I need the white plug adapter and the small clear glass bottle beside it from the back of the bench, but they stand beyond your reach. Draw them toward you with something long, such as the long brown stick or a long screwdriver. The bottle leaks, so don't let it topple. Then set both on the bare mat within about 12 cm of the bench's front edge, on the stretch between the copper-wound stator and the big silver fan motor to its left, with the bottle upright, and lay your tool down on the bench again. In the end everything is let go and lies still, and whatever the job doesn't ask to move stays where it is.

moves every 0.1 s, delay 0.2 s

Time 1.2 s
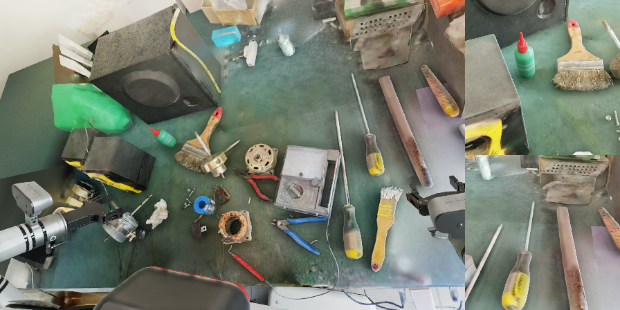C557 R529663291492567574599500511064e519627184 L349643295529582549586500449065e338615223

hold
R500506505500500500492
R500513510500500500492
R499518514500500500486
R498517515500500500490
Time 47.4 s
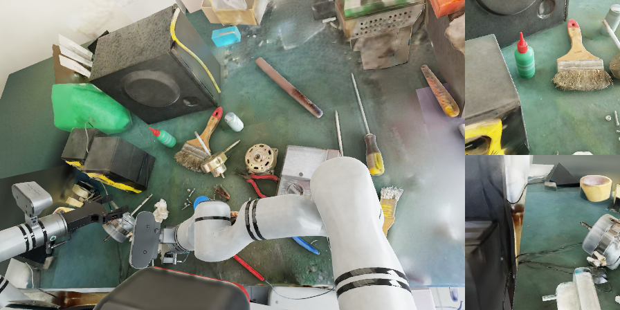C557 R378656266424564499499500600018e493596269 L349643295529582549586500449065e338615223

R500525501
R500521500e497502499
R499516499e496498501
R499513500
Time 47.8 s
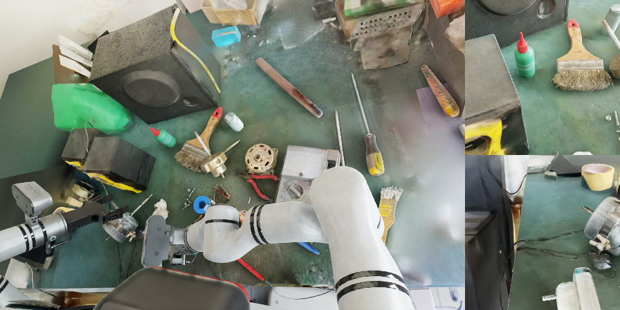C557 R378665266424565499499500600018e492600267 L349643295529582549586500449065e338615223

R500512501
R500509499
R500507499
R500507499e497496502
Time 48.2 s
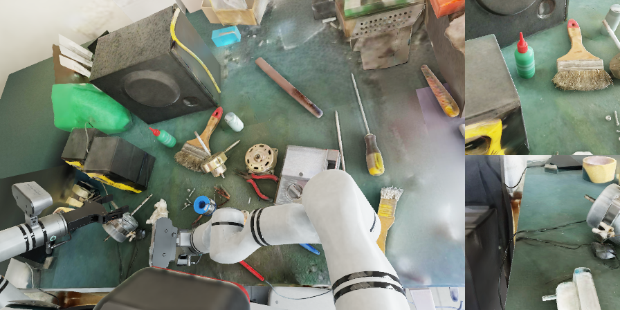C557 R378670266424565499499500600018e491600267 L349643295529582549586500449065e338615223

R500508500e496495502
R500507502
R500506502
R500504499
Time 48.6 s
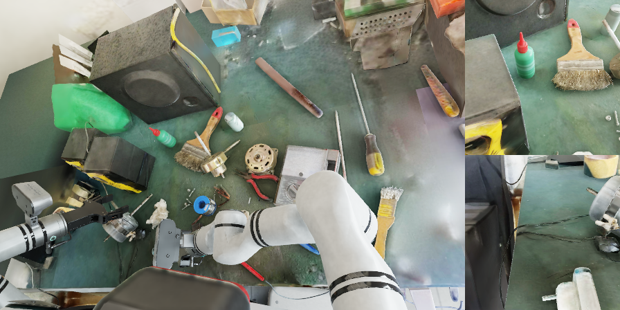C557 R378673266424565499499500600018e490600267 L349643295529582549586500449065e338615223

hold
hold
hold
R501501500500500501518
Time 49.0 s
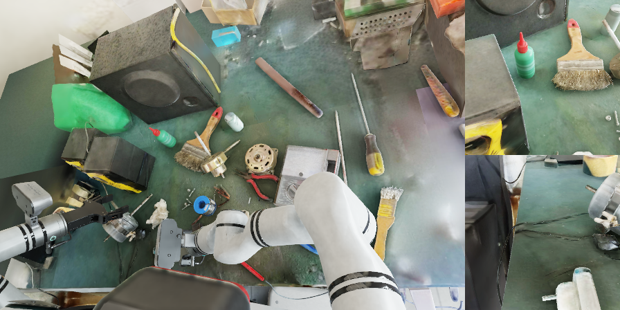C557 R378674266424565499499500600018e489600266 L349643295529582549586500449065e338615223

R501501500500500500518
R501501500500500500515
hold
hold
hold
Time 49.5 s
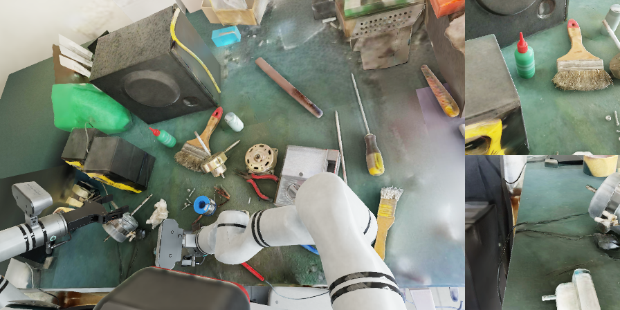C557 R378674266423564499499500600034e490601266 L349643295529582549586500449065e338615223

hold
R503489500500500500530
R506478500500500500530
R510462502501500500520
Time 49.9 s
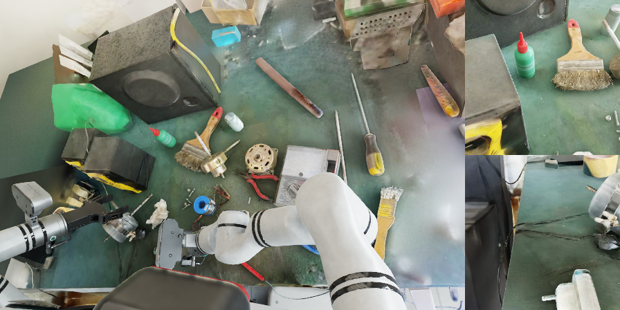C557 R378673266423564499499501600039e491600267 L349643295529582549586500449065e338615223

R514455503
R512459504
R511470505
R506485503
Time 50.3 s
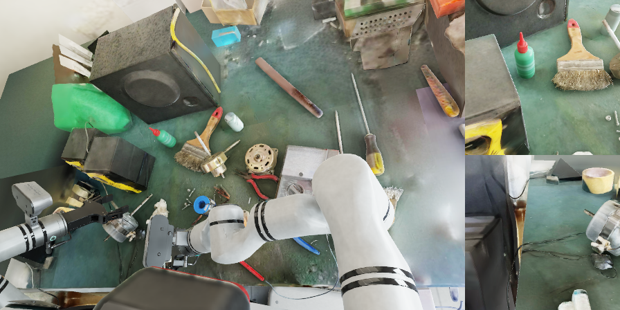C557 R381659265423564498499502600063e496594270 L349643295529582549586500449065e338615223

R502494502
hold
hold
hold
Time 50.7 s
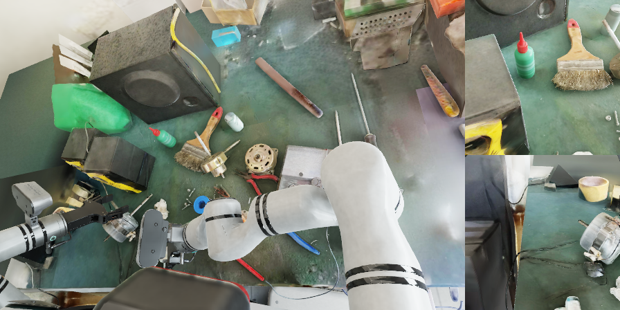C557 R383653266423564499499500600063e499590271 L349643295529582549586500449065e338615223

R502499510501503499500e501501500
R508499538501512498500e504505498
R520498574501523497500e509510496
R539499604501534496500e512514495
R562500617500543496500e514516493
R583502615498547496500e514517492
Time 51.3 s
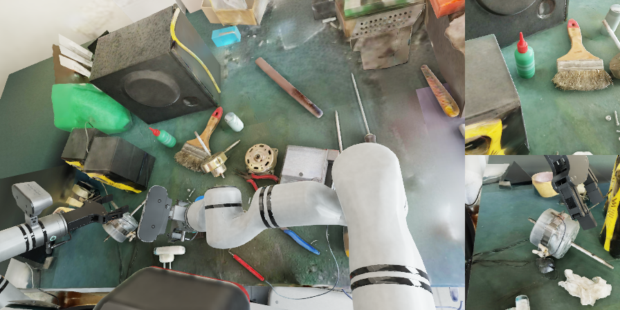C557 R388652287427566517523500597063e501592270 L349643295529582549586500449065e338615223

R594505598497545496500e512516492
R587507570497537497500e509513493
R558507539498524498500e506509495
R524503515499510499500e502504498
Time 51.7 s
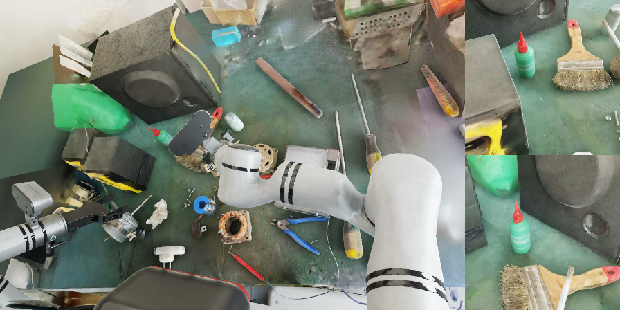C557 R419652331454571554576500565063e506598268 L349643295529582549586500449065e338615223

R504501502
hold
hold
hold
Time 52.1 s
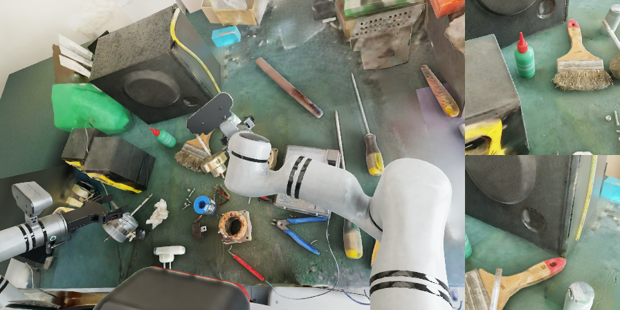C557 R429653338463572559584500554063e507600267 L349643295529582549586500449065e338615223

R496508508503501502500
R492515515506503504500
R490522520507504504500
R488521520508503504500
R489518517507502503500
R490515512504501502500e488500501
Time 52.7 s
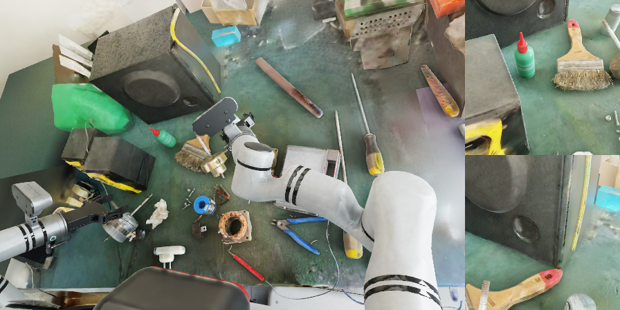C557 R426659345462565566587500550063e503605264 L349643295529582549586500449065e338615223

R492511511502501502500e490493505
R494505511
R496504507
R494504504501499500500
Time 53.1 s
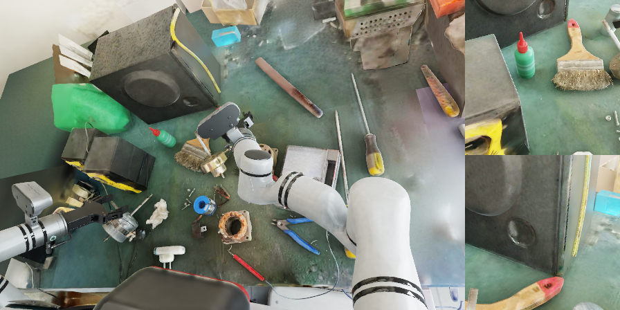C557 R423665350462560570588500547063e498607264 L349643295529582549586500449065e338615223

R495504505
R496504505e493490506
R496504505e493489506
R497501507
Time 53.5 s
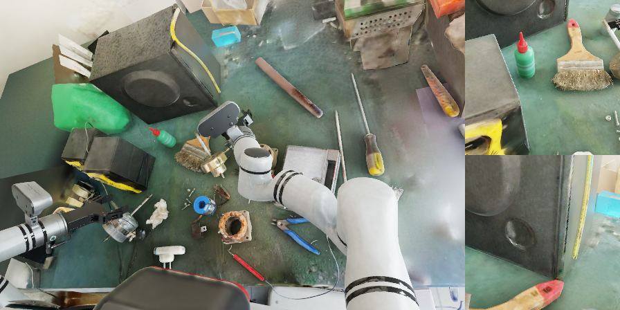C557 R422667352462559571588500548063e495606264 L349643295529582549586500449065e338615223

R498502506
R496502501
R498501500
hold
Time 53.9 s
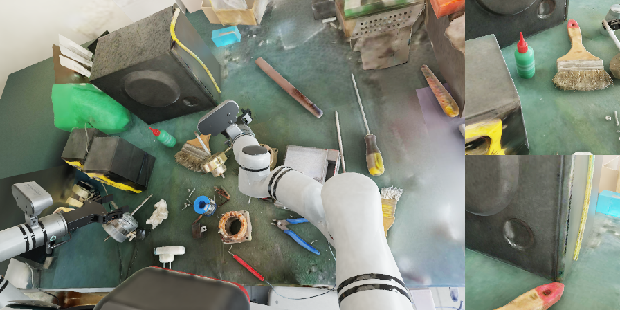C557 R421668355462559571588500548063e493604265 L349643295529582549586500449065e338615223

hold
hold
hold
R499500499501500500460
R499500499501501500460
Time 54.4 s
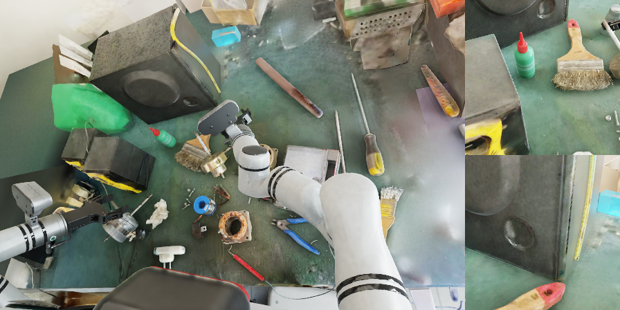C557 R421668355461559571588500548063e492604265 L349643295529582549586500449065e338615223

R500500499500500500460
R500500500500500500467
R501499501500500501467
R501499501500500500467
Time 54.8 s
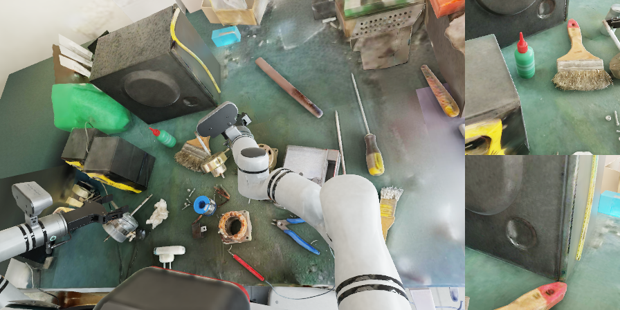C557 R420668354461559571588500548034e492604265 L349643295529582549586500449065e338615223

hold
hold
hold
hold
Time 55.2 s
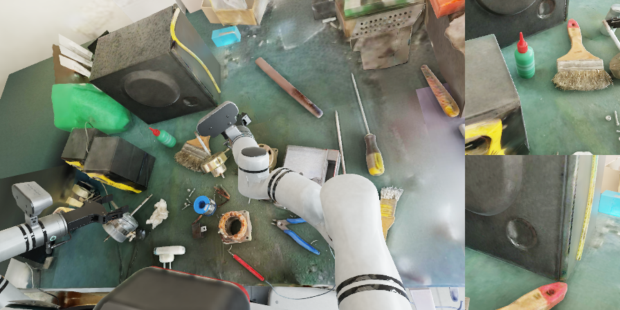C557 R420668354461559571588500548034e493604265 L349643295529582549586500449065e338615223

hold
R501489500
R501479499
R506465492500497500490
R512458485500495500490
R522459478501493500490
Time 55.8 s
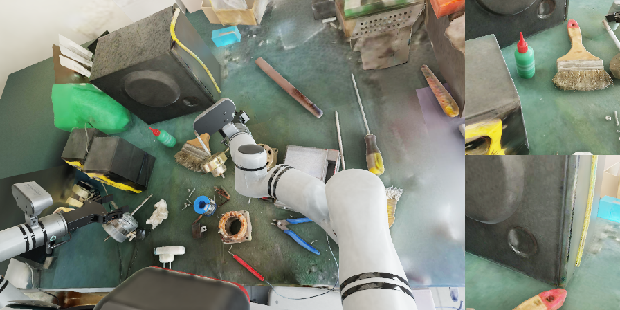C557 R420662353461559570587500549034e497601266 L349643295529582549586500449065e338615223

R527464473501491500490
R525473476500492500490e546475497
R521479484500495500490e533476497
R511488493
